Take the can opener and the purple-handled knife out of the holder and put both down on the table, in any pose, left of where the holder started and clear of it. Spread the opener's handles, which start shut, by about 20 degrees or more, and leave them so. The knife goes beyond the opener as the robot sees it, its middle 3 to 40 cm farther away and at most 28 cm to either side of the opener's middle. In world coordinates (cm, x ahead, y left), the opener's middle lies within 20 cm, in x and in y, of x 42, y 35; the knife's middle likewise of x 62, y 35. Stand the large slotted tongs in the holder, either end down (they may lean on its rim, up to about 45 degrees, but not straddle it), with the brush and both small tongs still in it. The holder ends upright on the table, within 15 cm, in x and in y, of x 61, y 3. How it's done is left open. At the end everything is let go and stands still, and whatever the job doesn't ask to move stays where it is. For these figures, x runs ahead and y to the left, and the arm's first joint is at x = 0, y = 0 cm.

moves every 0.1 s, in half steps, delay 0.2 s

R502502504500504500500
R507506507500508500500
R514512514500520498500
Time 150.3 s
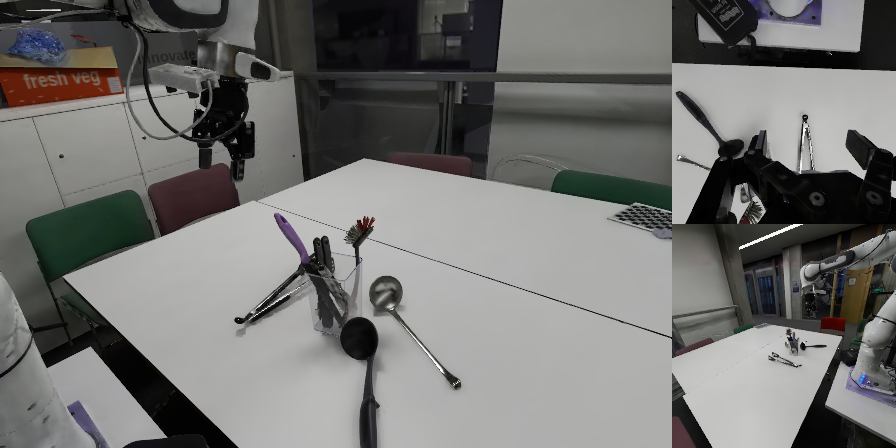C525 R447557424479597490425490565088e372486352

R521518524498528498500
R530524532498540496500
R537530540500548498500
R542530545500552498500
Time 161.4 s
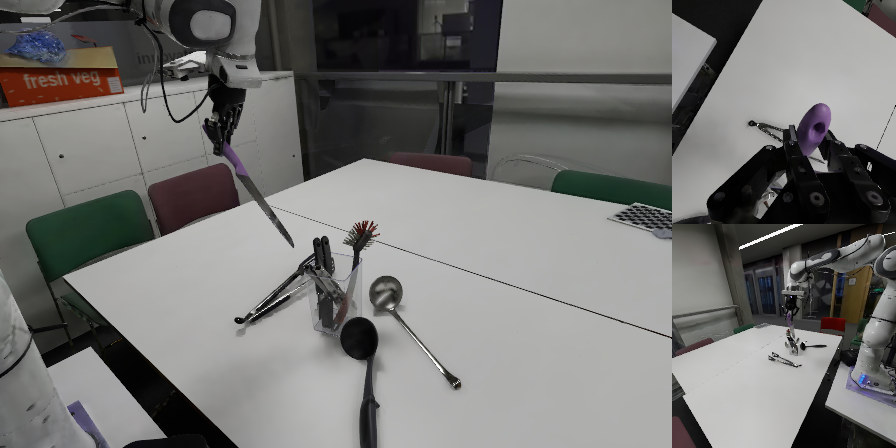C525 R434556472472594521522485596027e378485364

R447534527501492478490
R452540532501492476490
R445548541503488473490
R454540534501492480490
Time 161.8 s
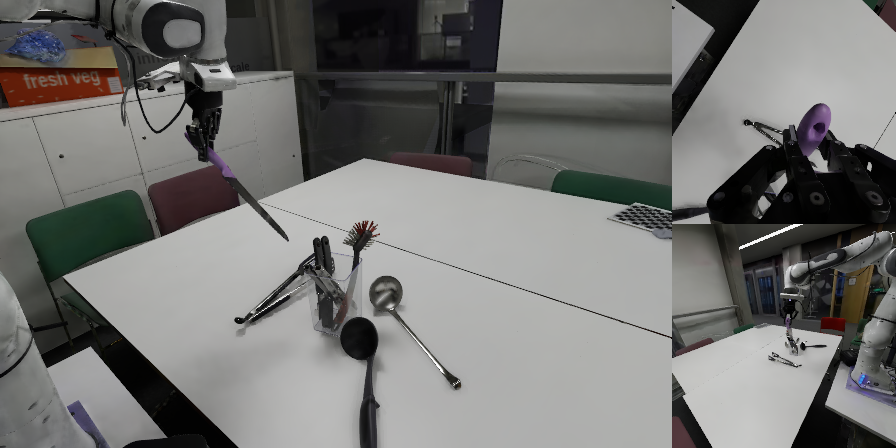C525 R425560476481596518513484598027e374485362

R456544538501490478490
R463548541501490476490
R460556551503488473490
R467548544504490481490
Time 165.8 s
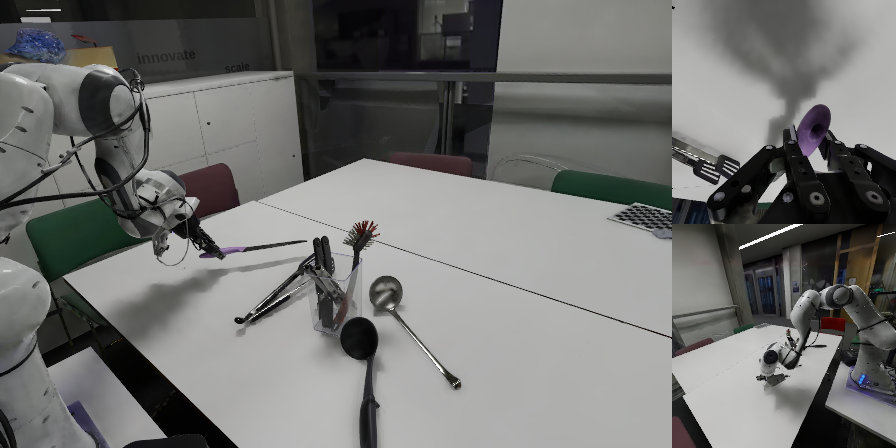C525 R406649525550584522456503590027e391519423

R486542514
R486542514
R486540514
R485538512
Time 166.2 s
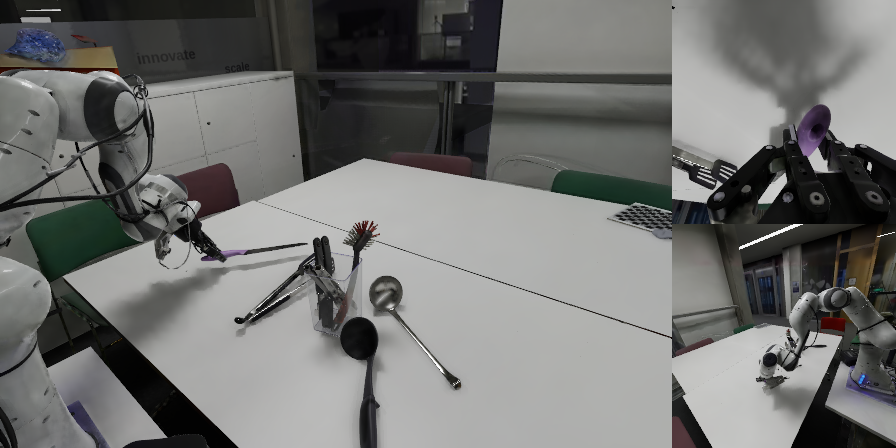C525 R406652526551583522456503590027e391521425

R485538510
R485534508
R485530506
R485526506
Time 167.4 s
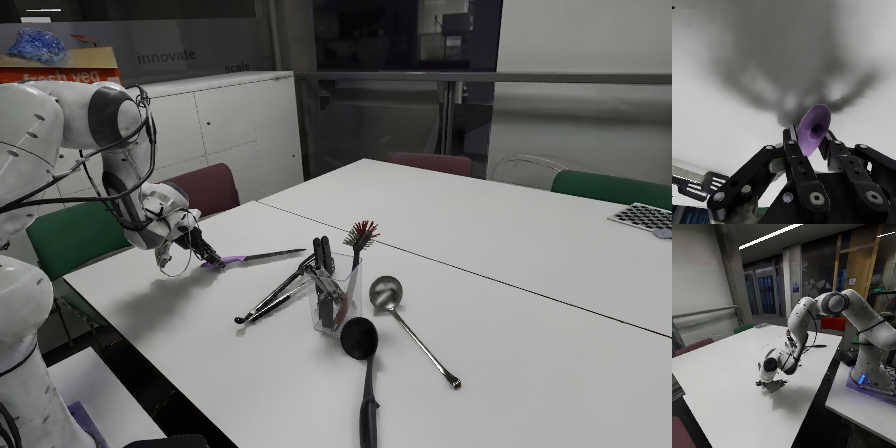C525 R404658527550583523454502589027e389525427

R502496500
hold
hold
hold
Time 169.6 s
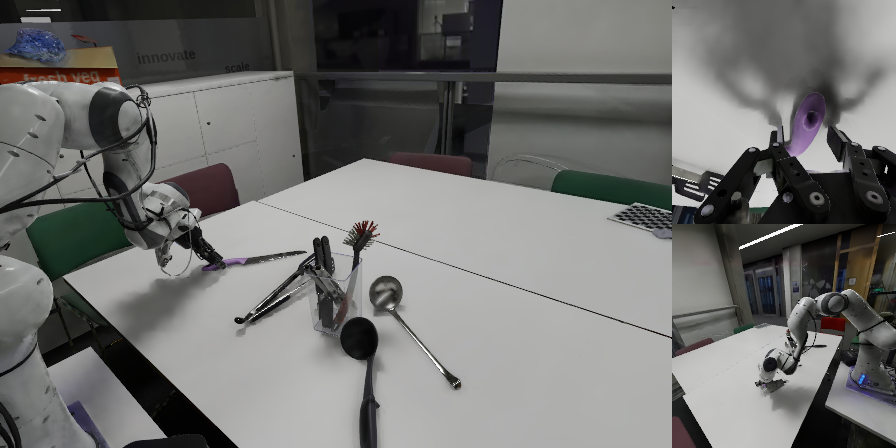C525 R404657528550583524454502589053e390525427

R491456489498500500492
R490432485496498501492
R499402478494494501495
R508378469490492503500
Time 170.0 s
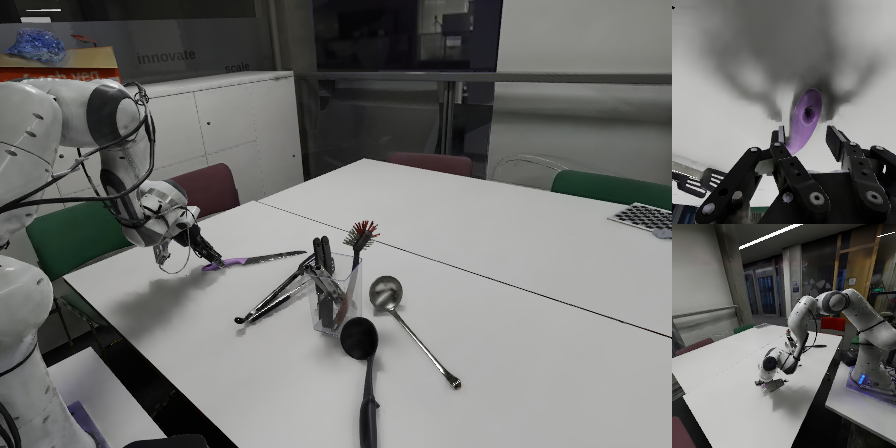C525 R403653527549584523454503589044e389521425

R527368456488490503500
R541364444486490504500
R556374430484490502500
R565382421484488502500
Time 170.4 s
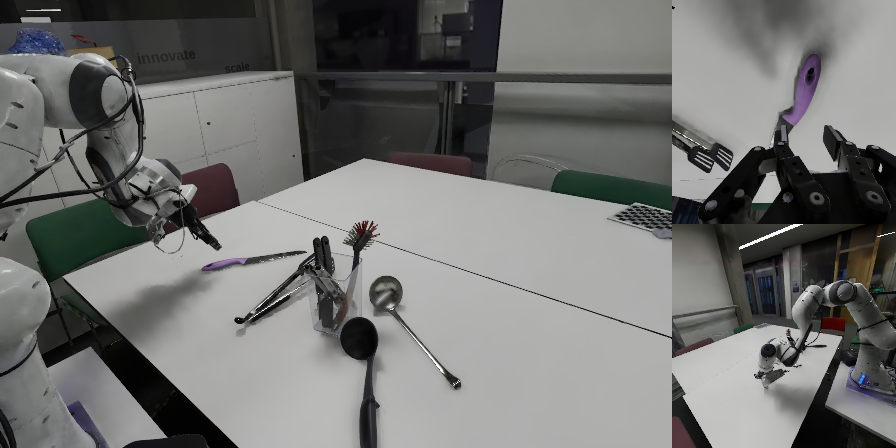C525 R405635524547586521449506586045e390511416

R574396414484488504500
R580404411486488504500
R576420418488490503500
R569434427492490503500
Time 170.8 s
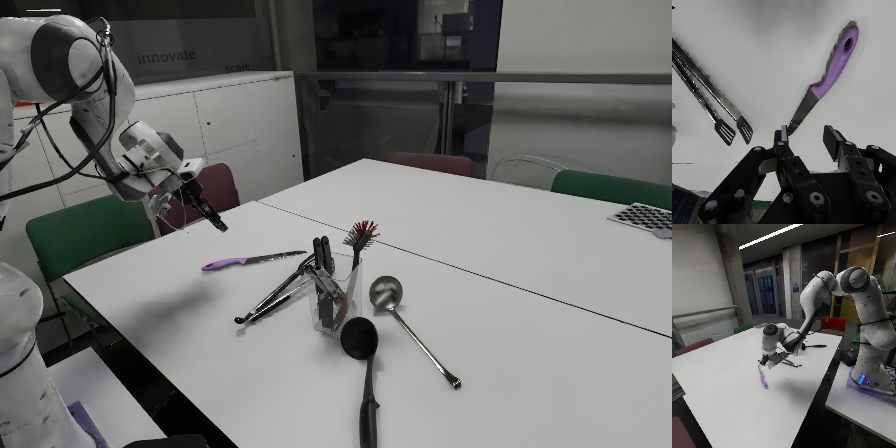C525 R417619513545588516444513582045e391500403

R560444436494492503500
R535462459499494504500
R536466465499494504500
R542466464499492504500
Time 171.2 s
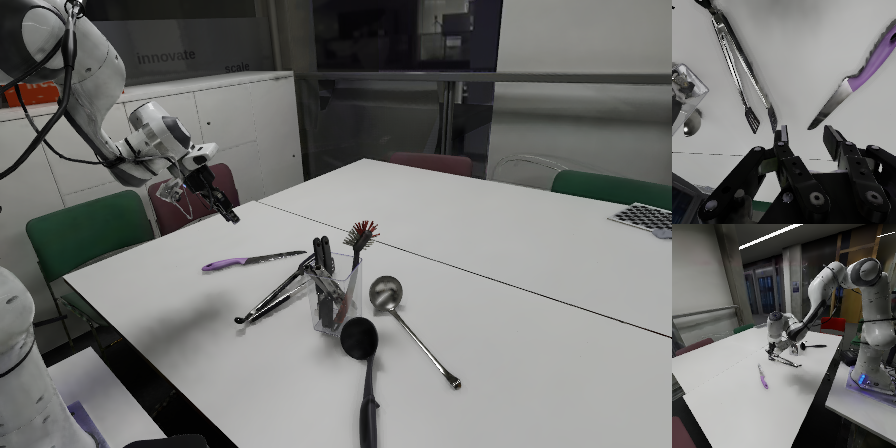C525 R428610502544589511442519579045e390494393

R555462459499492504500
R545468470501494504500
R551468469501494504500
R554468465501494504500
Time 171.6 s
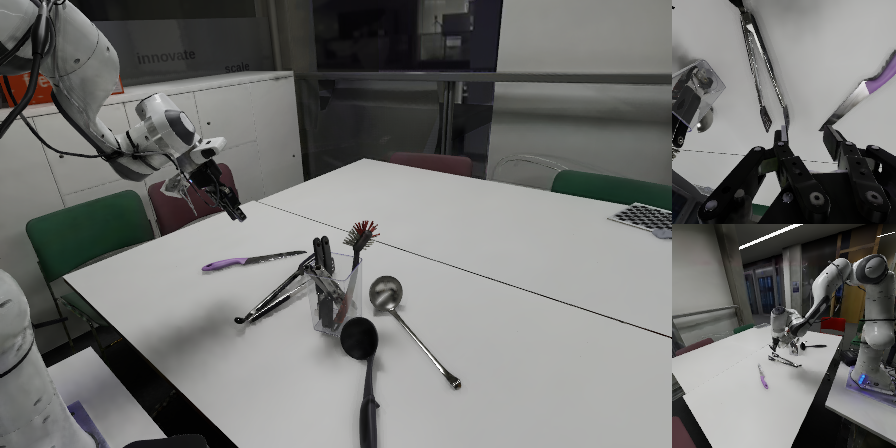C525 R435606495542590509439521576045e389491387

R565466459501492504500
R553472471502494502500
R555474471502494502500
R558476466500494502500
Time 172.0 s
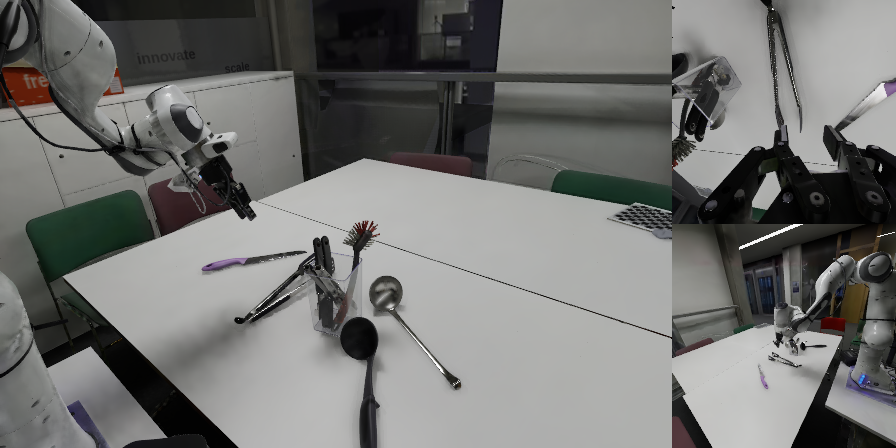C525 R443602488540591507436523574045e388490383

R568474461500494502500
R555476473
R559478472502494502500
R561482470500492502500
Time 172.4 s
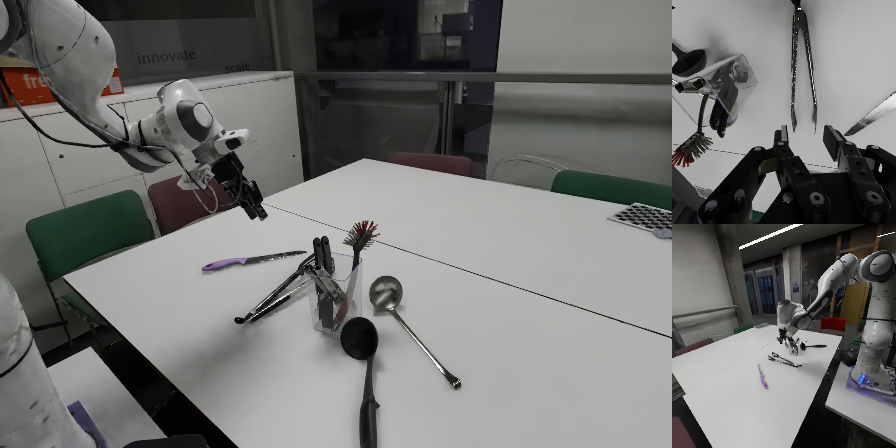C525 R451600481539592504434525571045e387489379

R572482463500492502500
R557484475502494502500
R561486472502494502500
R563490472500494502500
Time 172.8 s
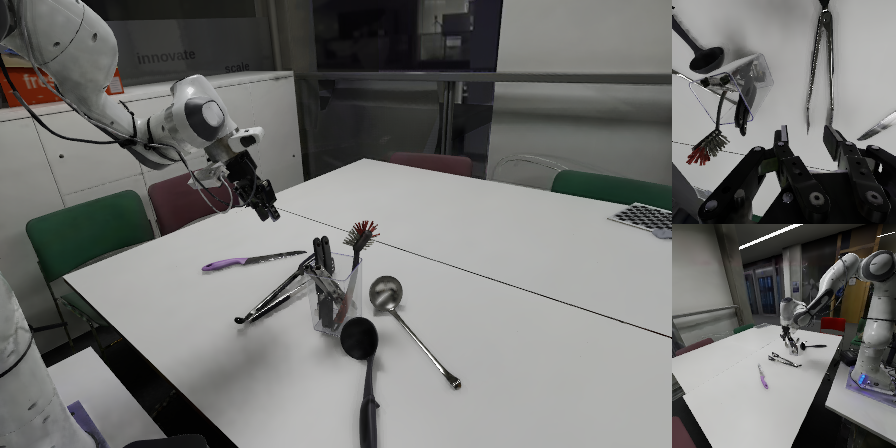C525 R460599474538593502432526568045e387488377

R569492469500492502500
R560492478
R554494483502494500500
R547496490
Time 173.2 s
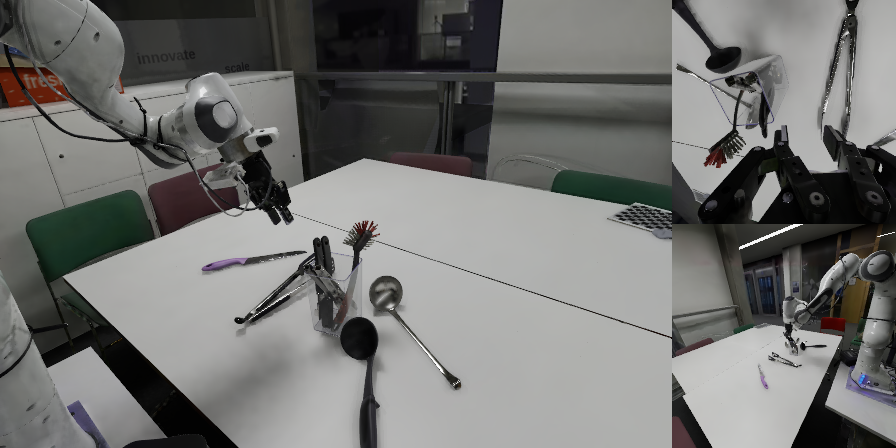C525 R468599467536593500429527565045e388488376

R543498492502496500500
R542500497
R538500499504498499500
R535500506504498499500
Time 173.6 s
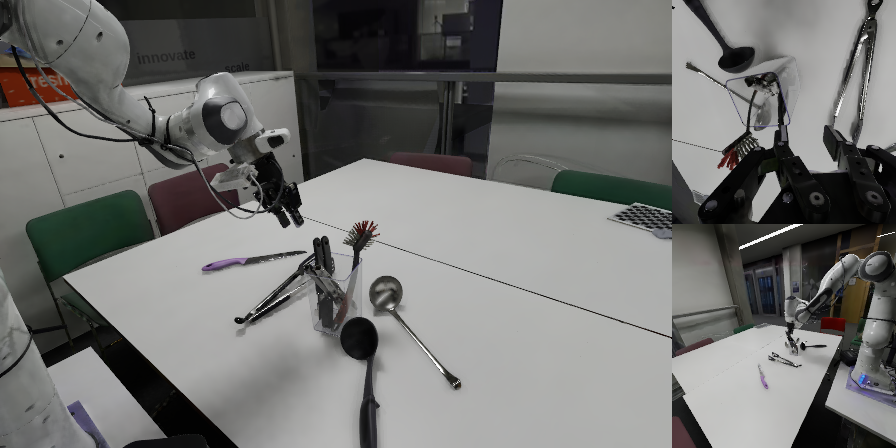C525 R473599463536593499427529563045e389488375

R531502508
R532502510504498499500
R534504510
R534506510504498501500
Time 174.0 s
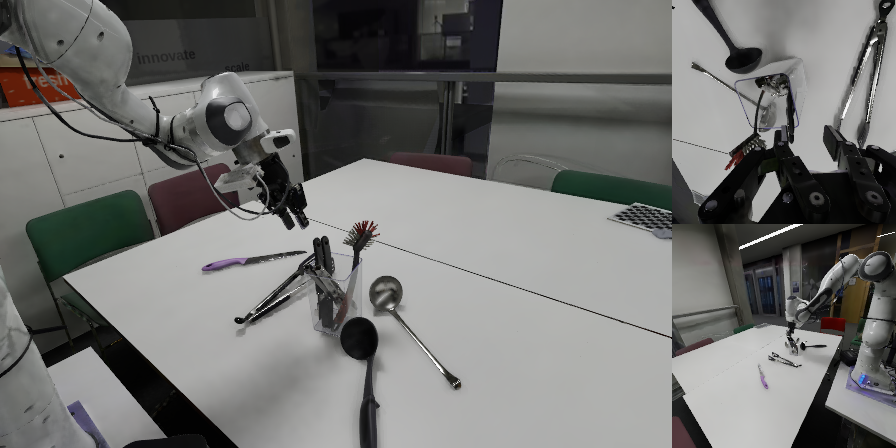C525 R475599461536593498427530561045e390488375

R532504512
R526504517
R525502521
R523500523506500499500
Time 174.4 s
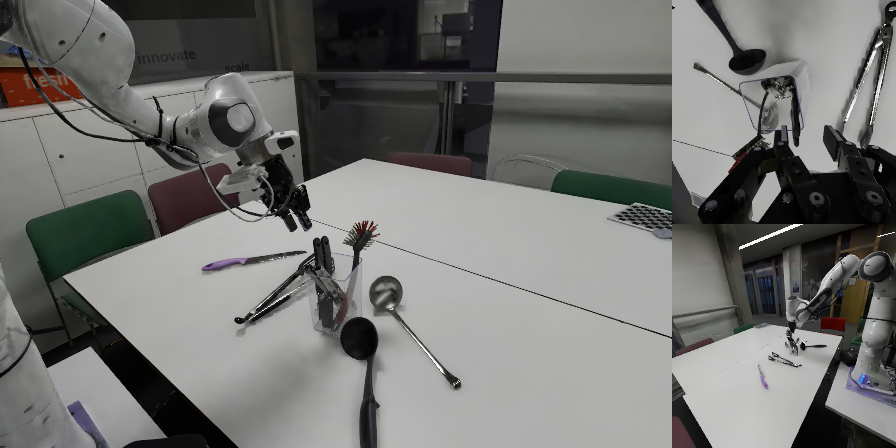C525 R477599459535594497426529560045e390488375

R521500524506500499500
R521500524506500499500
R521500522
R516502518
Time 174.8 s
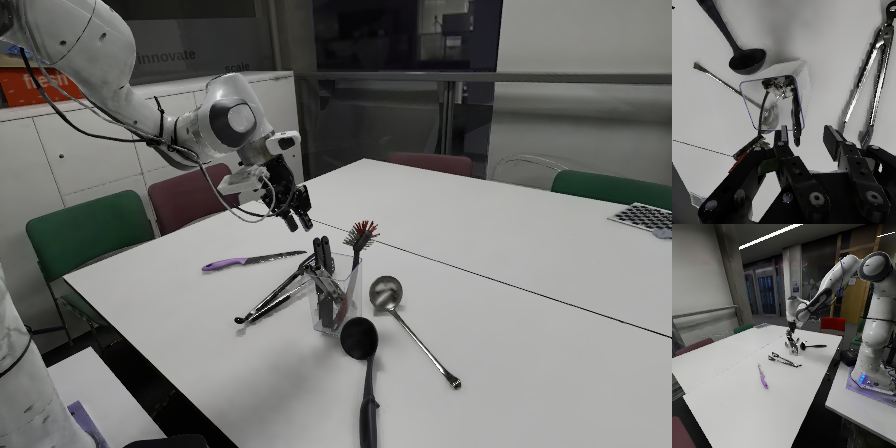C525 R478599460535594498426529561045e391488376

R510502513
R501500508
R497498504
R494496501
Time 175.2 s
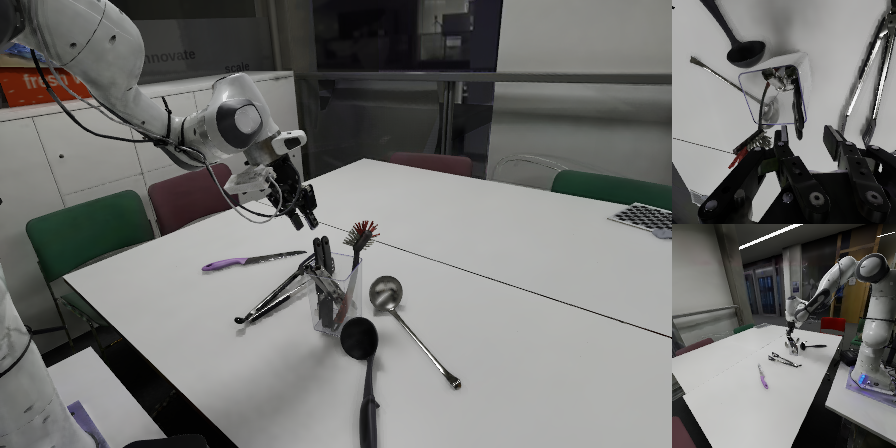C525 R480600462535594500426528561045e392489377

R496496499
R498498496
R497498494
R497498494
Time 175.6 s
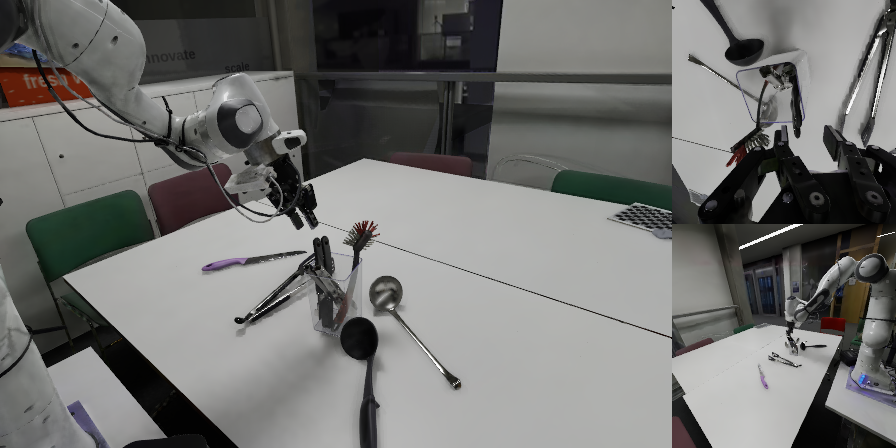C525 R480600463535594500426528561045e393489377

R497498494
R498498496
R498498496
R498498496
R501508494500500498493
R505520493500498498493
R513544492500496498494
R524566495500492498500
R532578498500492498500
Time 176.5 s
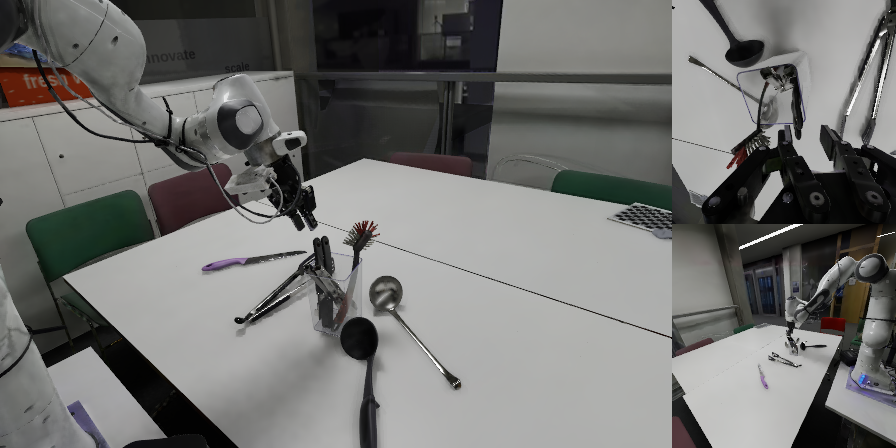C525 R480602462535594500426528561037e394489378

R536582499499492496500
R533568504499494496500
R527552505
R519530508
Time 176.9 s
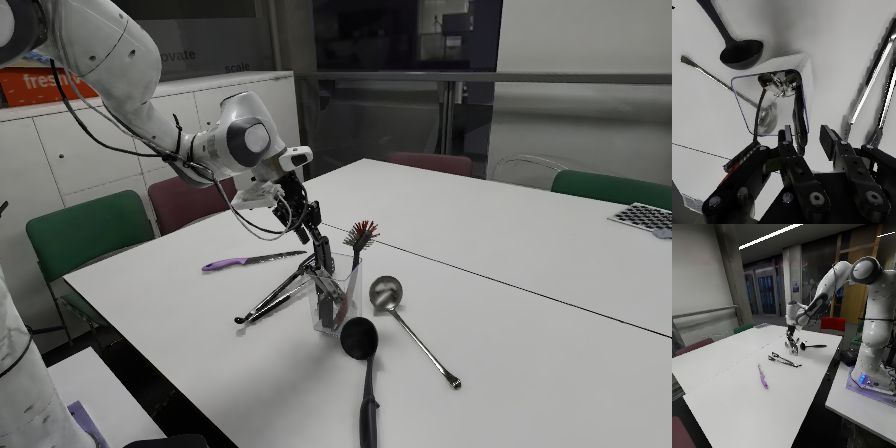C525 R483611461535594501424528559037e397491380

R515514508
R515506508
R515504508
R515506508501500496464
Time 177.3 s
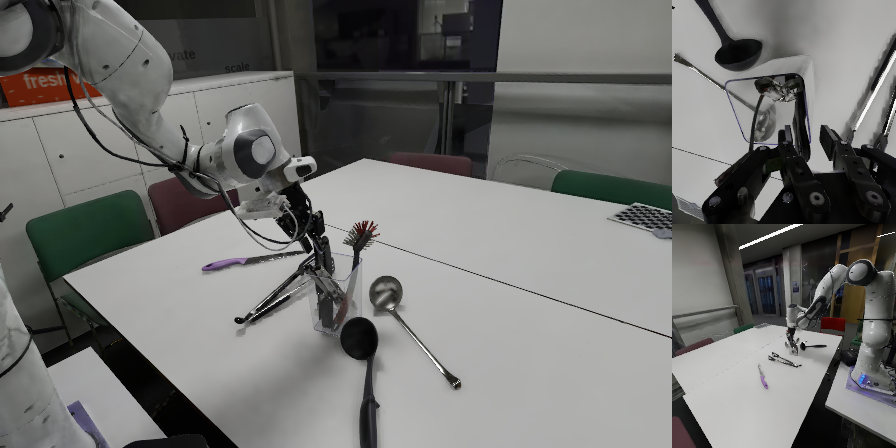C525 R483614460534594501423528558037e400492382

R515506508501500496464
R513508506502500498468
R511508505500500498476
R506506503500500500486
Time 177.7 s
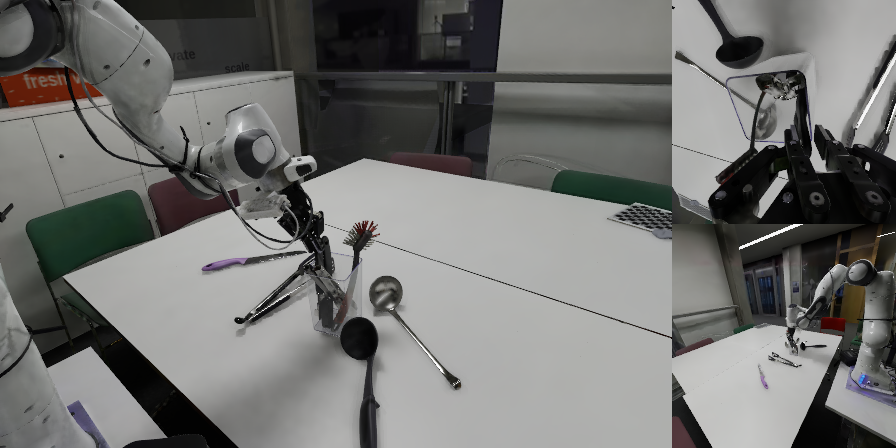C525 R485614461536593501424528558015e400492382

R502504504500500500491
R500504502500500500491
R500504502500500500491
R498504502
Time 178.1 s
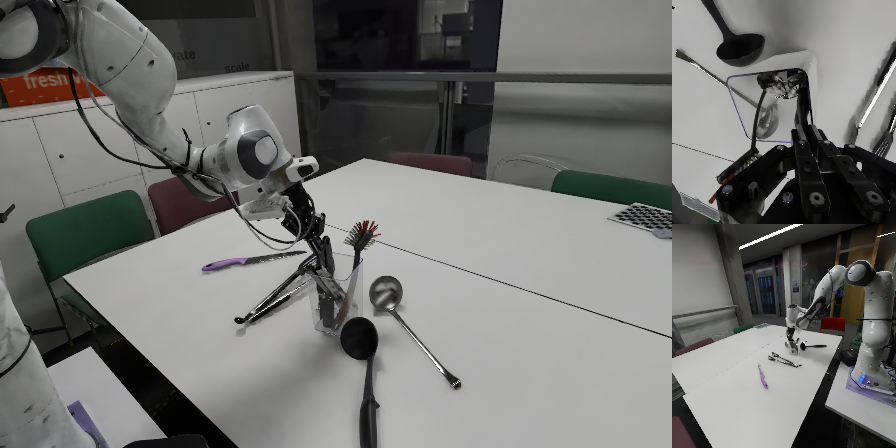C525 R485614461536593501424529558010e401492383

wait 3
R498492502
R501480504
R501442510
R504406516
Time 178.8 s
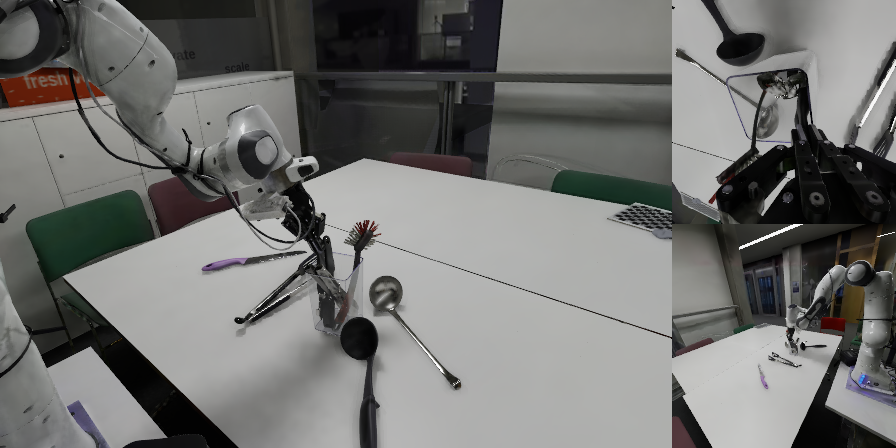C525 R486614461536593501424529558010e401492383

R504366520
R504334518
R500316512
R490356503
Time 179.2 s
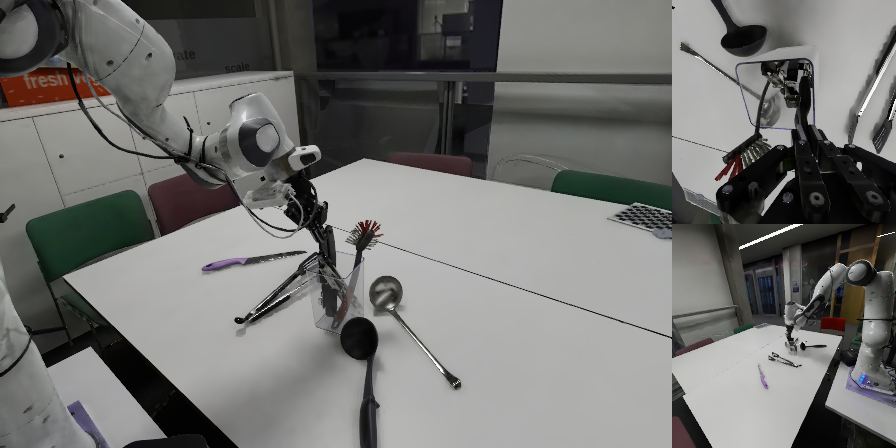C525 R488604466537593501425529559010e399492382

R486360502
R484366502499496504491
R485356506499496506491
R482370504499496506491
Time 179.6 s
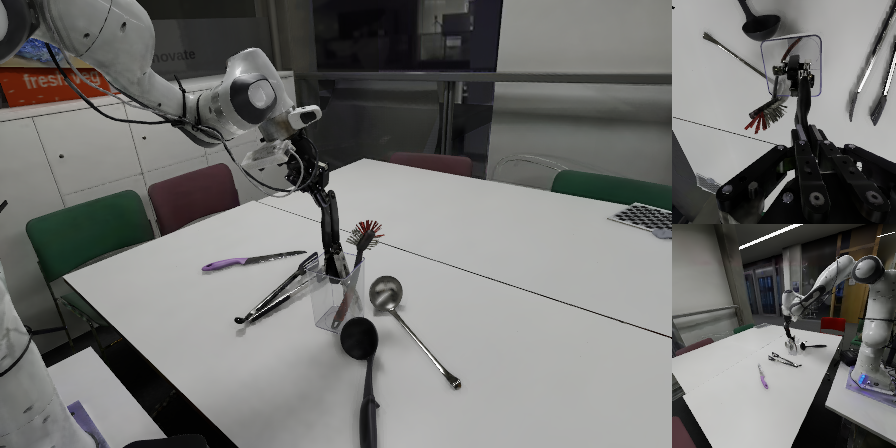C525 R490585468538592501425530559010e395490378

R478390503499496506491
R473428497499496506491
R471456496499496506491
R471472494499496506491
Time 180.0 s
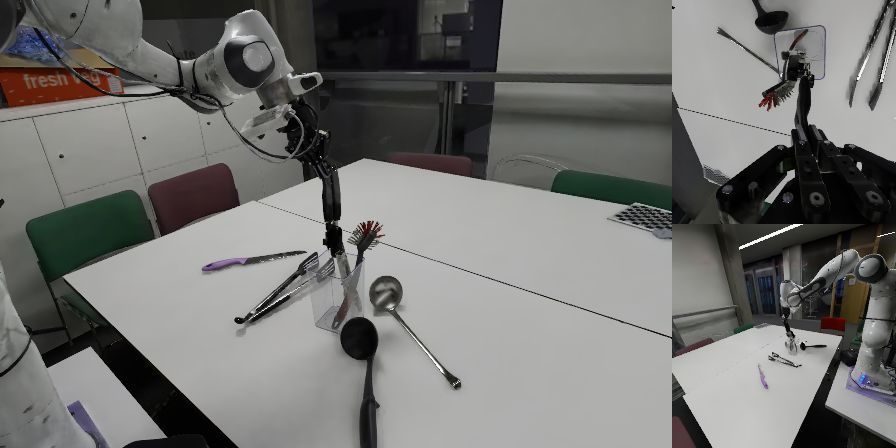C525 R492570470539592501426531560010e393489377

R471476492499496506491
R471476492499496506491
R471476492499496506491
R475476493501496506491
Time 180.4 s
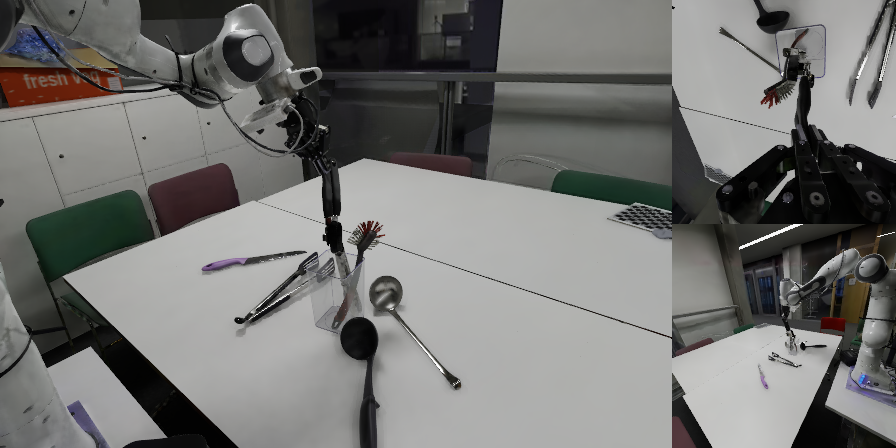C525 R491569470538593500425530559010e392489377

R483480492
R491486491
R499496492
R501506496
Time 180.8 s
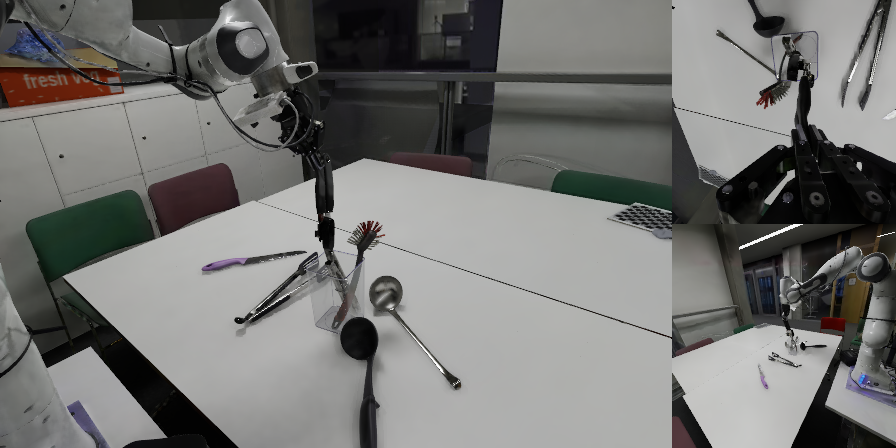C525 R488566470536593501424529558010e391488376

R500510498
R500510500
R500506502
R501502504
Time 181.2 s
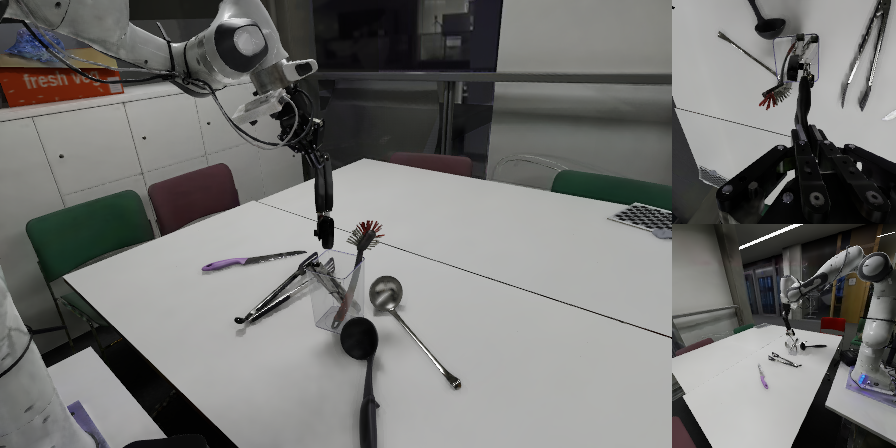C525 R488566469536593501424529558010e391488375

R502500504
R502500504
R502500504
R502500504
R502500504
hold
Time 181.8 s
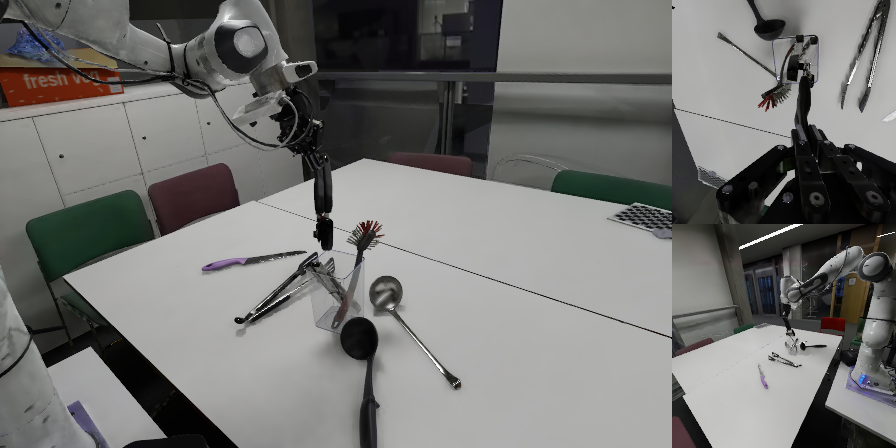C525 R488567469536593501424528558010e391488375

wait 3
R493498505
R483496510501500504491
R462494517500498512491
R442490521501496520491
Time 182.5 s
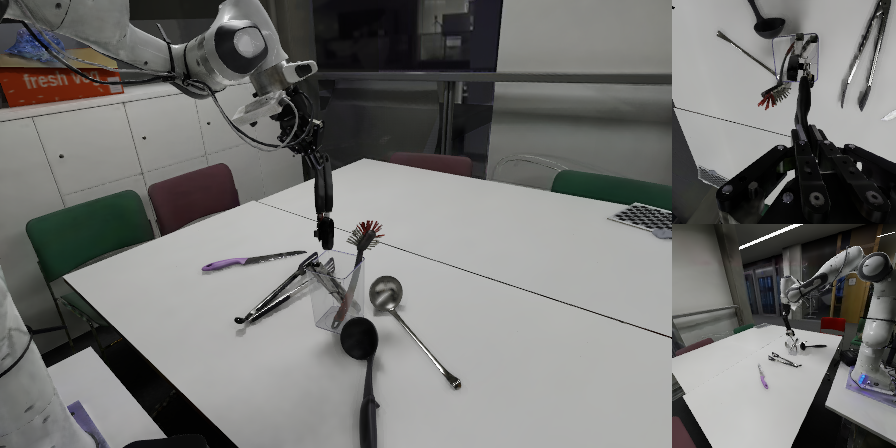C525 R488567469535593502423528558010e391488375

R420492518500494530491
R407494514499492536491
R420492508498492531491
R419500500496490531491
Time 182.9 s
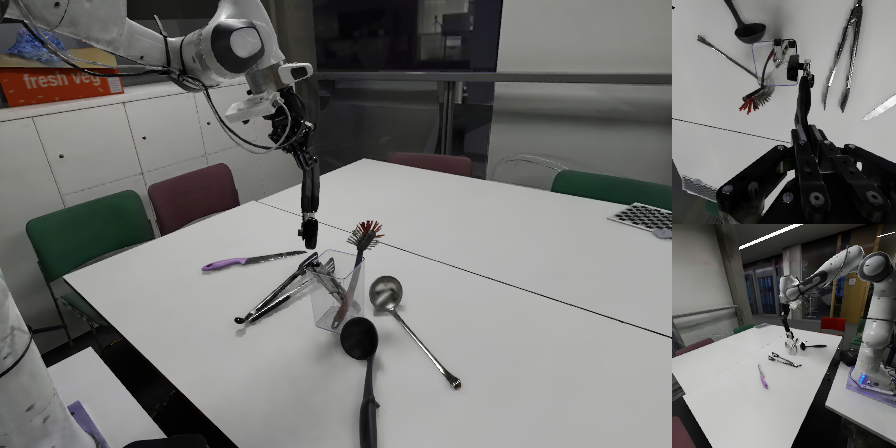C525 R477568473521598505419515557010e390488376

R415510495496490531491
R410514493498490532491
R408524489498490532491
R403530484498490532491
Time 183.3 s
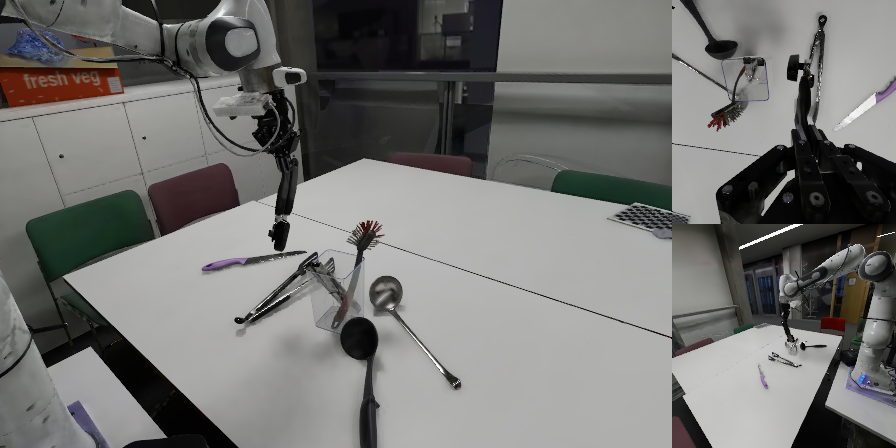C525 R467570474508600506417503555010e389488375

R400536478498490532491
R425524479497492523491
R427530479499492522491
R423534478499490524491
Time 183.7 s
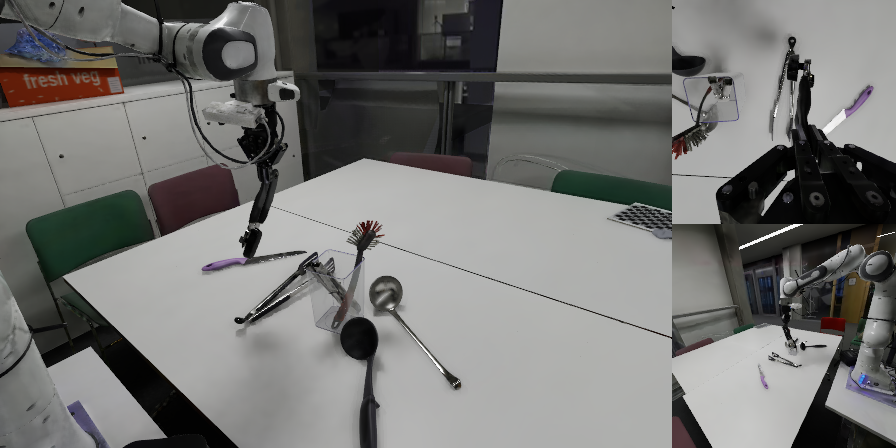C525 R455576474492599506415490552010e389488375

R412544477500490528491
R429532479499492522491
R431538480499492522491
R429544481499492524491
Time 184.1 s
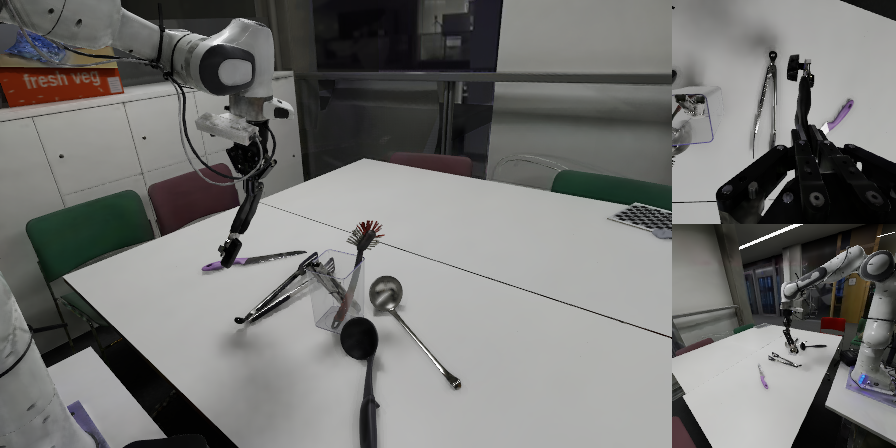C525 R446582472480598507416480550010e388488375

R423554481500490528491
R439542483499492522491
R446550489499492524491
R447558495500492528491
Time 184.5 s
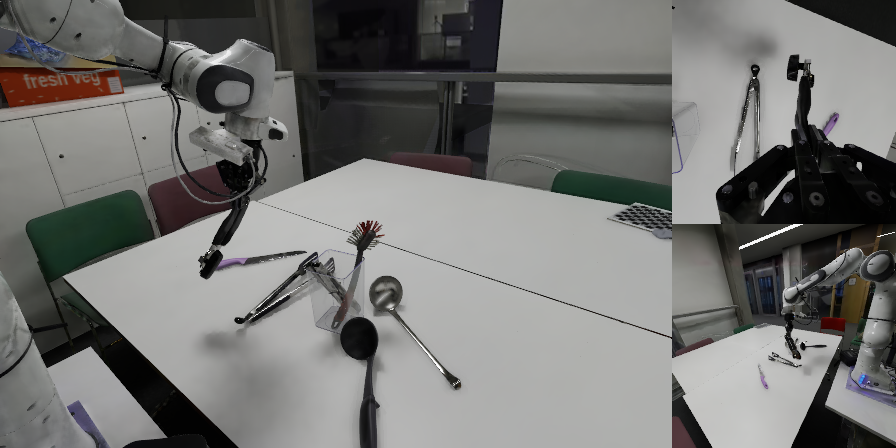C525 R437590470469595507417470547010e389488375

R443572497500490532491
R457558497499492524491
R462562499497492527491
R464566503500492528491
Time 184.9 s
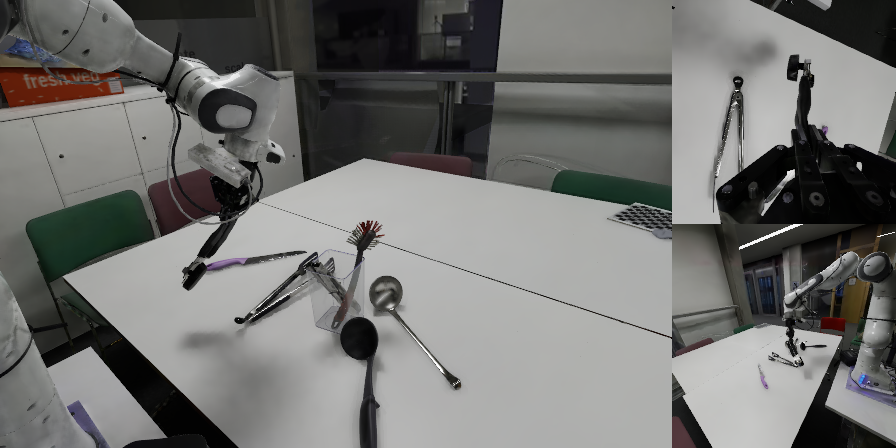C525 R430599469458591506420460545010e391489378

R462576505500490532491
R470560504499492526491
R476564505500492528491
R481566512502492530491
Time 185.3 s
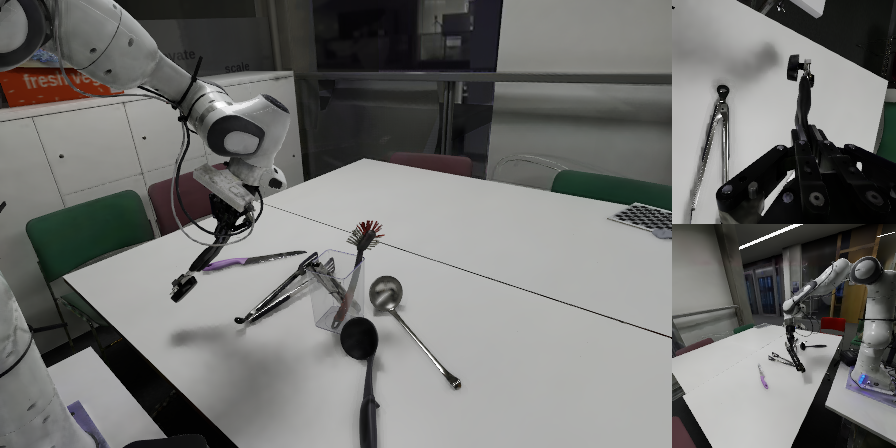C525 R425610469448585505424451542010e397492384

R482574516502492534491
R488556516502494528491
R487560522502494528491
R483562528502494528491
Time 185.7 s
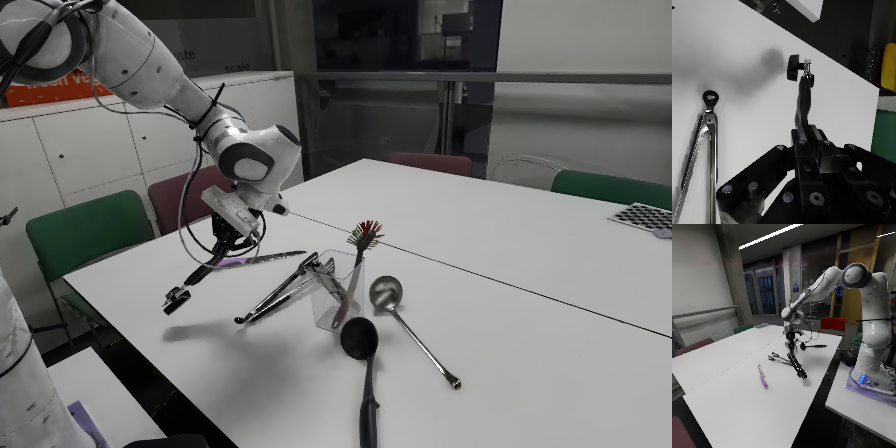C525 R422621470439579504429443540010e404497390

R481558529501492526491
R478558535501494524491
R476550537501494520491
R476538537500496518491
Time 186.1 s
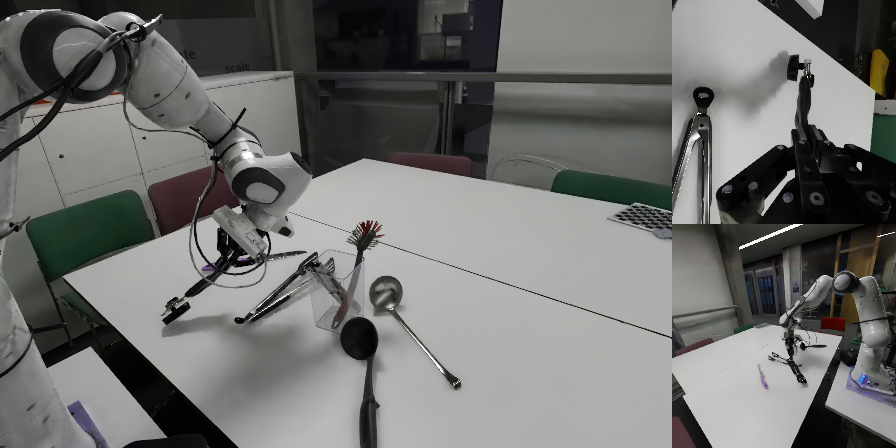C525 R421632472432574503433437539010e411503397

R476526537502496514491
R478520535501496510491
R480516531501496508491
R483512526501496508491
